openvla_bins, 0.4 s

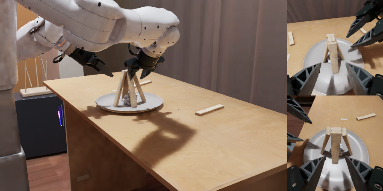R -27 -65 1140, -33 55 76, 86 -16 49, 41. L -131 -81 1156, 70 54 47, 36 29 -89, 50. Camera 370, -1 -96 -27

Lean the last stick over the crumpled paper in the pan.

145 121 117 124 109 95 160 127 107 148 154 180 140 160
